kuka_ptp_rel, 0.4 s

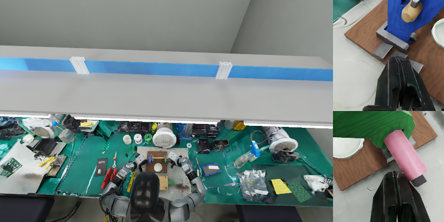R joints -51 -46 32 3 23 43 50, 324 -94 51, 26 58 -77, 89 -45 -3, 0. L joints -29 47 -24 -2 -31 27 -30, 318 94 25, 51 -65 -56, -79 -62 0, 0. Camera -48 -66 1090, 64 3 -76, 7 -100 2

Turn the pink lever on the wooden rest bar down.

R: PTP_REL {A1 -0.01, A2 0.44, A3 -0.29, A4 0.13, A5 -0.61, A6 0.20, A7 0.65}
L: PTP_REL {A1 0.11, A2 0.04, A3 0.05, A4 -0.16, A5 -0.02, A6 0.04, A7 0.04}
